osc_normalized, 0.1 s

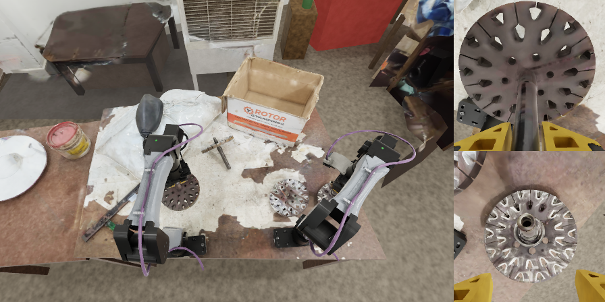R 140 -374 192, 11 -4 -99, 66 -74 10, 56. L 188 209 200, -1 6 -100, 35 -93 -6, 17. Camera -146 46 976, 49 -3 -87, -8 -100 -2

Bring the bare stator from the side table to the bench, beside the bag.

[0.000, 0.000, 0.000, 0.000, 0.000, 0.000, -0.19, -0.006, -0.019, -0.047, 0.026, 0.042, 0.003, 1.00]
